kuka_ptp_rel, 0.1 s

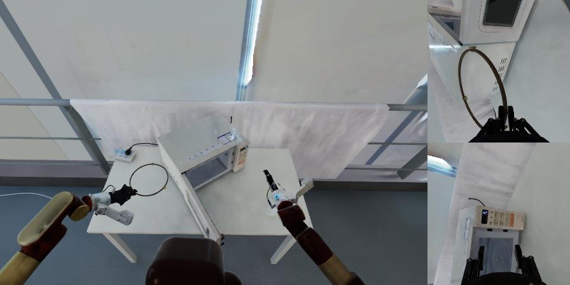R joints 5 70 -4 -127 140 -17 -43, 528 -311 300, 91 8 -41, -35 -39 -85, 49. L joints -54 100 50 -116 -6 -19 -40, 442 308 288, 59 -46 -66, -54 38 -75, 7. Camera -52 -39 1168, 68 -1 -74, 0 -100 2

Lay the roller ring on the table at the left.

R: PTP_REL {A1 -0.06, A2 -0.66, A3 0.29, A4 0.02, A5 -0.44, A6 0.35, A7 -0.39}
R: GRIP(49.7)
L: PTP_REL {A1 1.06, A2 2.06, A3 3.38, A4 0.92, A5 1.94, A6 -1.48, A7 4.92}
L: GRIP(0.0)
